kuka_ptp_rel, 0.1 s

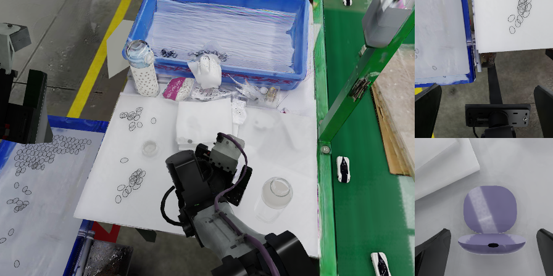R joints 39 110 54 9 46 36, 391 -48 40, 82 -25 -51, -28 -96 2, 81. L joints 12 85 110 -88 6 10, 269 274 320, 47 -1 -88, 0 -100 1, 87. Camera 91 -73 728, 49 12 -87, 23 -97 0

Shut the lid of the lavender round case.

R: PTP_REL {A1 0.06, A2 -0.04, A3 0.02, A4 -0.07, A5 0.02, A6 0.04}
R: GRIP(79.6)
